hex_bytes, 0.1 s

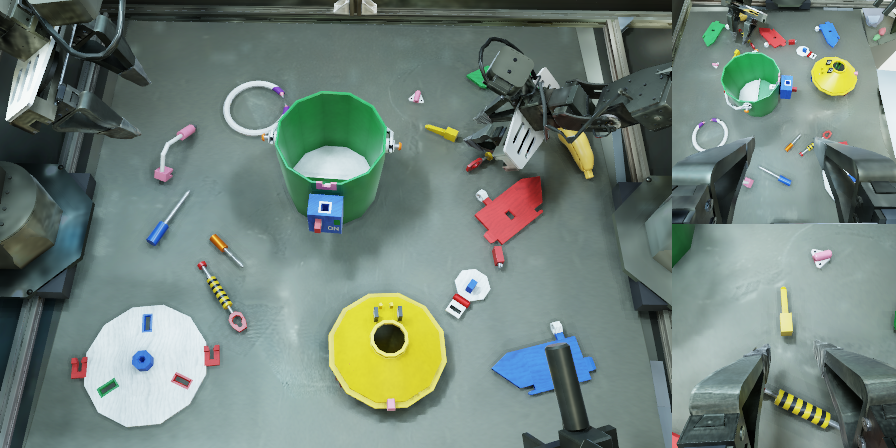R 202 796 544, -61 71 35, 47 -4 88, 33. L -208 526 394, 66 75 -2, -2 -1 -100, 57. Camera 836, -1 90 44, 100 1 0

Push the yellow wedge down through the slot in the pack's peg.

8087FF7FD8008008007BB7FD8007FD80080080015A
